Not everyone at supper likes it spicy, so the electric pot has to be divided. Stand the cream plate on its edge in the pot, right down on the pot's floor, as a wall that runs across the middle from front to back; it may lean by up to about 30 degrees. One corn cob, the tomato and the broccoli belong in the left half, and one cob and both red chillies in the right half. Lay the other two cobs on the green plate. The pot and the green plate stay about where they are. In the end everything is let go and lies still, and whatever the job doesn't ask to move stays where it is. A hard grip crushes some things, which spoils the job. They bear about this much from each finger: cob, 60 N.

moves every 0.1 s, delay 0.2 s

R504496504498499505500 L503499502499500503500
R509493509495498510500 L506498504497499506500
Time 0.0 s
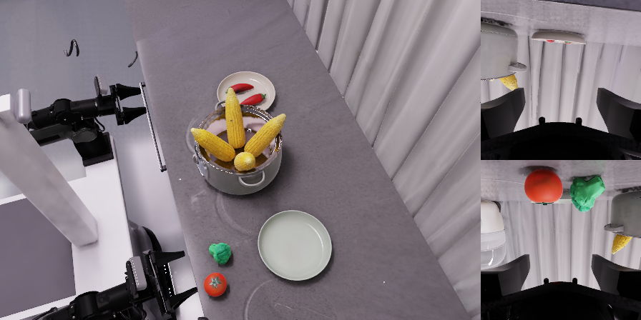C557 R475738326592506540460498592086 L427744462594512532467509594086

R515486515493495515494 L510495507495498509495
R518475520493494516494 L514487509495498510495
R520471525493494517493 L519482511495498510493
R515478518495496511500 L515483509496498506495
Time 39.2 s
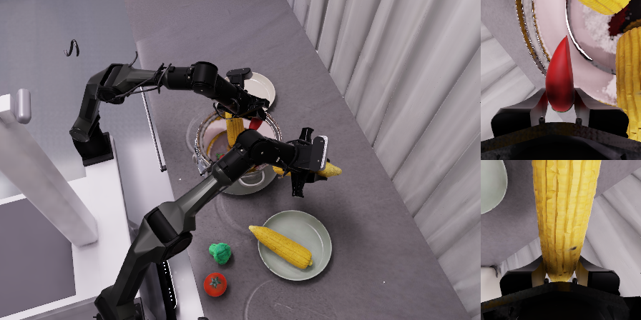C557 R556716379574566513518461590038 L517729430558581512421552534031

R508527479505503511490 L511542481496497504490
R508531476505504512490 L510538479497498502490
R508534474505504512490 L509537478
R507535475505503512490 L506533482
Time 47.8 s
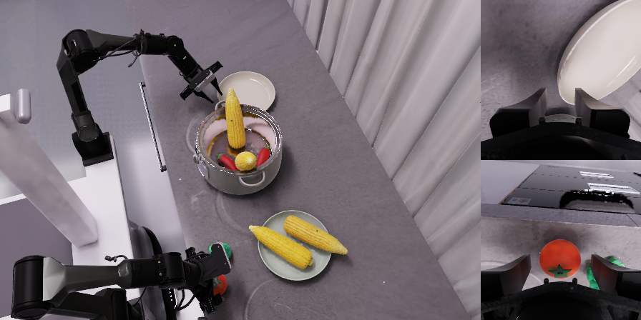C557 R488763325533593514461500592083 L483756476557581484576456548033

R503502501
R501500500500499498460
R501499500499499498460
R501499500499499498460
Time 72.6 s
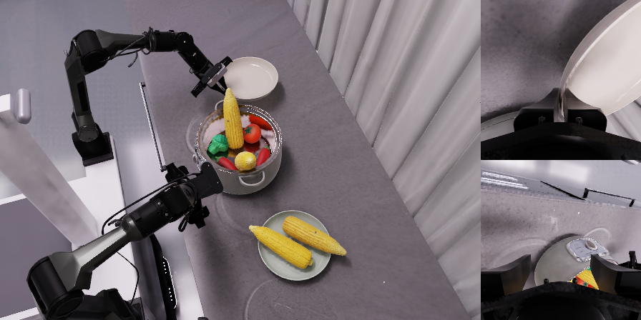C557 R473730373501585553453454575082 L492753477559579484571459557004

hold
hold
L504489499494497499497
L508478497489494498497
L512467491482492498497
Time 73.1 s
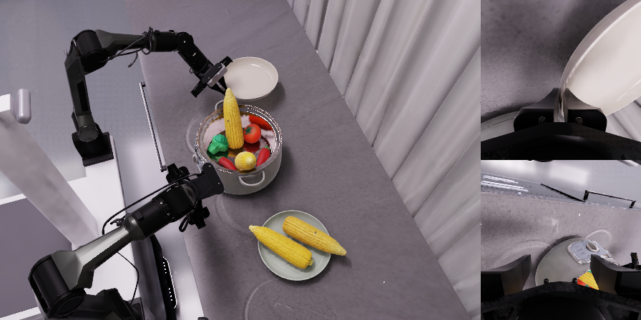C557 R473730373500585552454454576082 L492752477559579484571459557004

L513463486479491499497
L513461480476492499497
L513460476475492499497
L513459473474493499497
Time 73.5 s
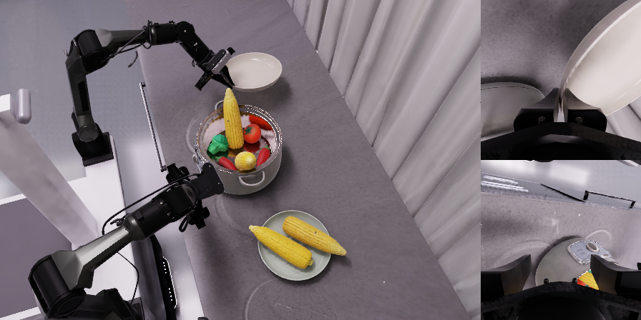C557 R473730373500585552454454576082 L496741475563574477564467569004

L513457471474493499497
L513456468474495500497
L514455465474495500497
L514455463473496500497
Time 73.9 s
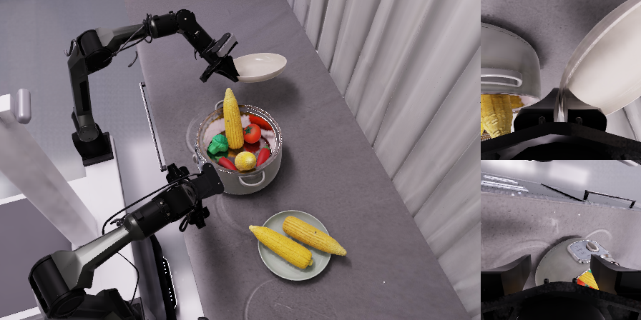C557 R473730373500585552454454576082 L501728469568565466555485582004

L513454463473496500497
L513453464473497500497
L513452465473497500497
L512452465473497500497
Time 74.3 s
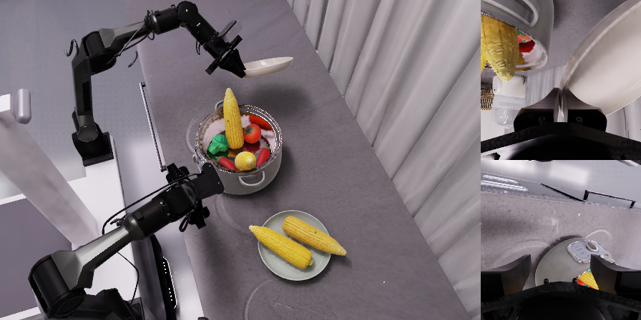C557 R473730373500585552454454575082 L506713460571555456549508587004

L512453466473497500497
L511454466473497501497
L510454467473497502497
L507457468473497503497
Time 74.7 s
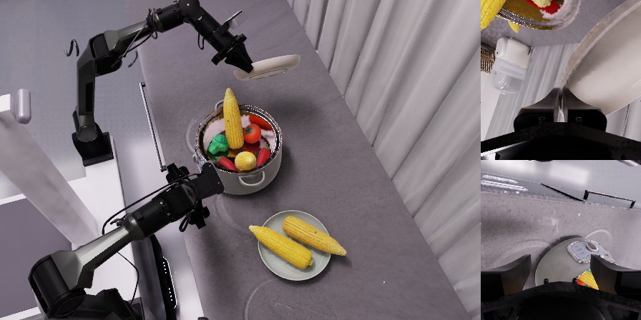C557 R473730373500585552453454575082 L511700452574542447543531585004

L505459470474497504497
L501463472474496505497
L498466473475496507497
L495471475475496508497
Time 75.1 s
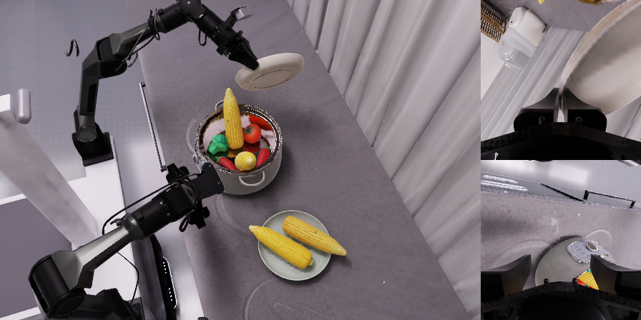C557 R473730373500585552453454575082 L514688442574532441534558574004

L490470476476496509497
L485473479477496509497
L482477480478496510497
L481483481478496511497
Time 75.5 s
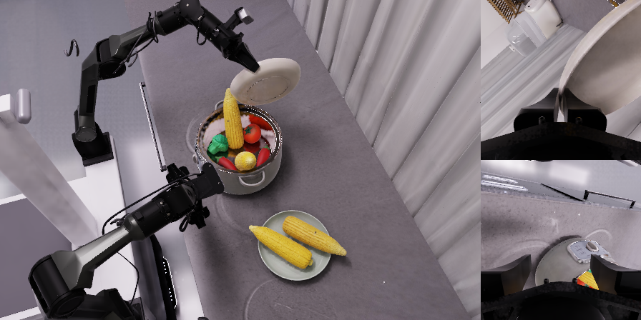C557 R473730373500585552453454575082 L513684436573528438522576561004

L482488482478497512497
L482494483478497512497
L482500483478497512497
L485513488481498508497
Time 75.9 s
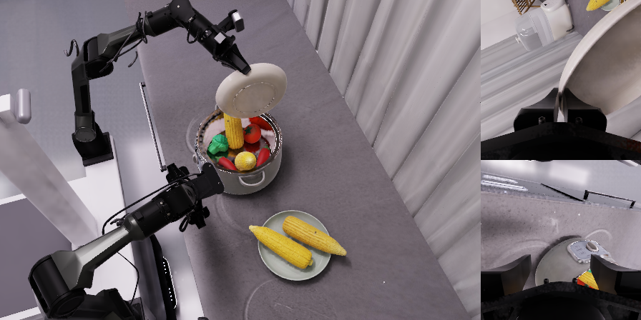C557 R473730373500585552453454575082 L507682430572526436507590544004

L489524492483500505497
L492528495487501502497
L494531499490501499497
L494531501491501497497
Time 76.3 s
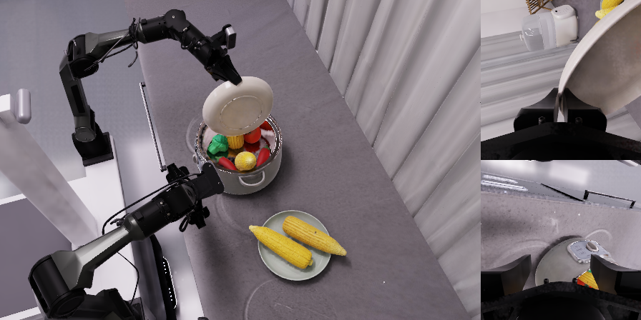C557 R473730373500585552453454575082 L501691426570522432494597526004

L495525501493502496497
L494521501492503496497
L493516501492503495497
L492513499492504496497
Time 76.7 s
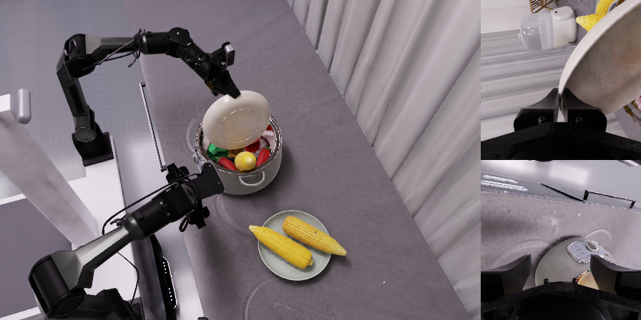C557 R473730373500585552453454575082 L501702428571517432496598521004

L493511497493504497497
L493508496494505498497
L494508496495504498497
L495509497496504499497
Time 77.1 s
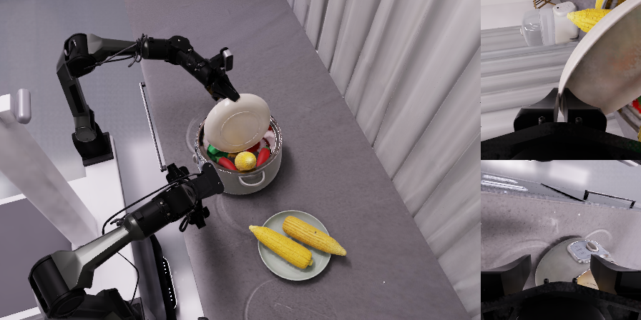C557 R473730373500585552453454575082 L501706430573514433498598518004

L495507497496504499497
L496507499497503500497
L498509500497502500497
L498510501497502500497
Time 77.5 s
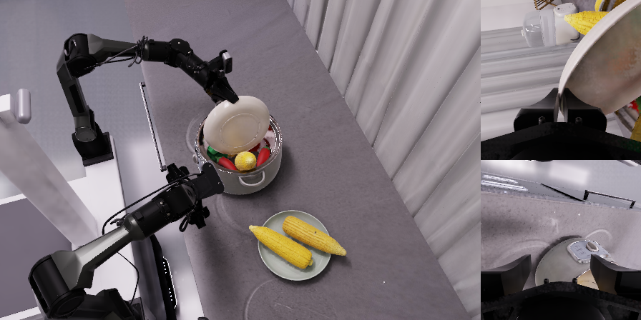C557 R473730373500585552453454575082 L500708430572512432499599517004

L499511502497501500497
L499510502497501500497
L500508502497501500497
L500506502
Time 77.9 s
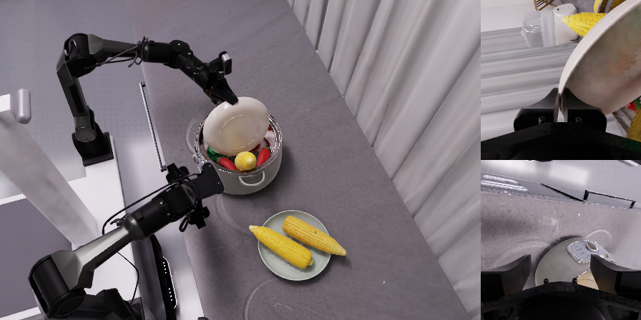C557 R473730373500585552453454575082 L499710430572512432499599517004

L500506502
L500506502
L500506502
L500504502
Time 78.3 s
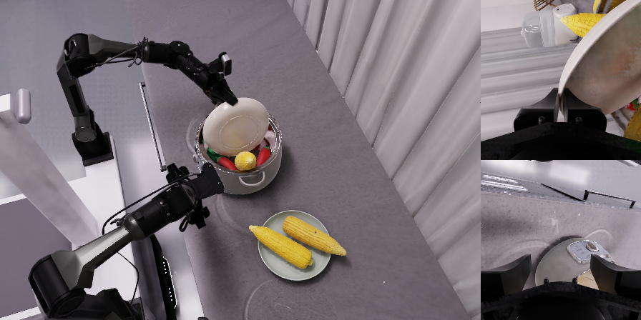C557 R473730373500585553453454575082 L499710430572512432499599517004

L501503502
L501502501
hold
hold
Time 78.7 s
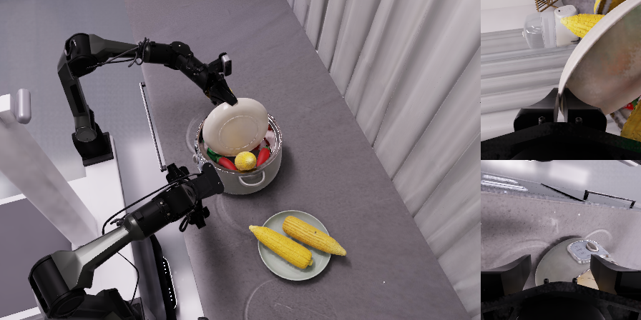C557 R473730373500585553453454575082 L499710430572511431500599516004

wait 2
L501501500499500501526
L501501500499500501526
L500499499499500500517
L496491494499502498500
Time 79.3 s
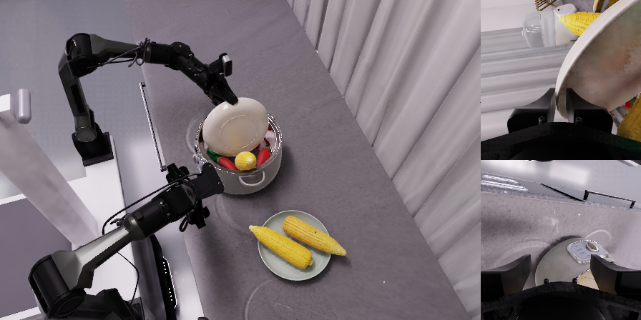C557 R473730373500585553453454575082 L500712431572512432499599516019

L495489494499503498500
L495489495499502498500
L496490495
L490490501
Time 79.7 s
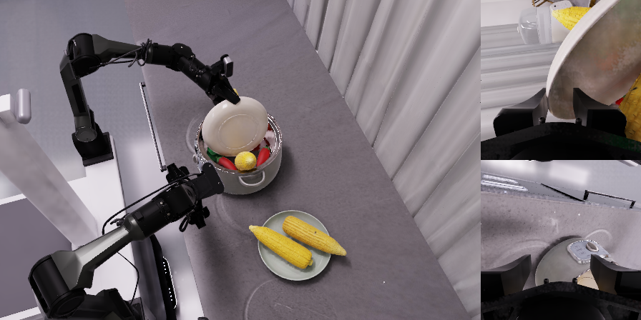C557 R473730373500585553453454575082 L501714432573513433497599516029

L485490507
L477492516
L471496526500500501500
L477500520
L476505518503498505540
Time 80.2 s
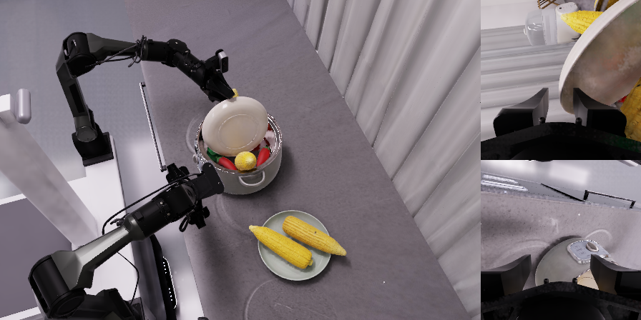C557 R473730373500585553453454575082 L496710435573509432500599514029

L475509516505497507540
L475512516506496508530
L478514515506497508511
L485517509506499507500
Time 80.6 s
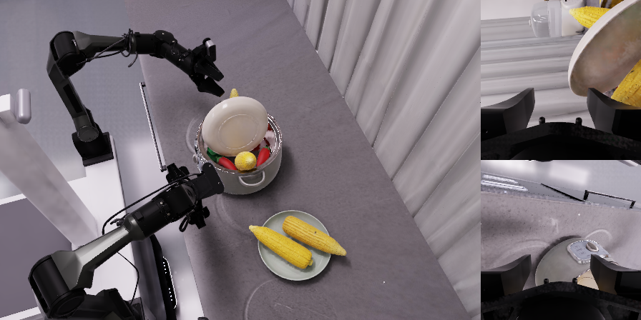C557 R473730373500585553453454575082 L488705444577508437498599511070

L488518507505499508513
L489519507505498508513
L489518507505498508507
L491518508506498508500
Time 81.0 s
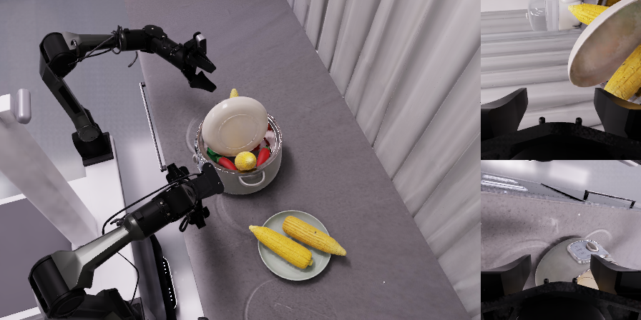C557 R473730373500585553453454575082 L484705447579510440496599511085

L492519508506498508500
L493520508505498508500
L493520508505497508500
L495520508505498508500
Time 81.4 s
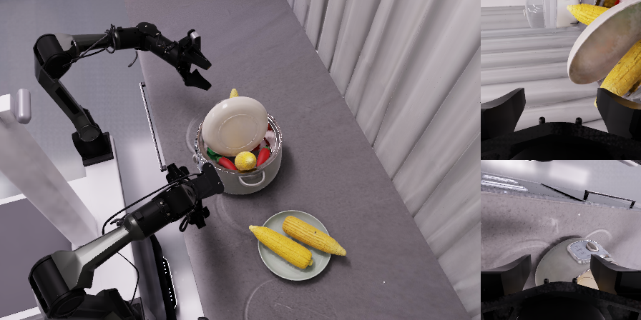C557 R473730373500585553453454575082 L481704448581512442494599512085

L497520506505499507500
L499521505505499507500
L500521504505500506500
L500521504505500506500
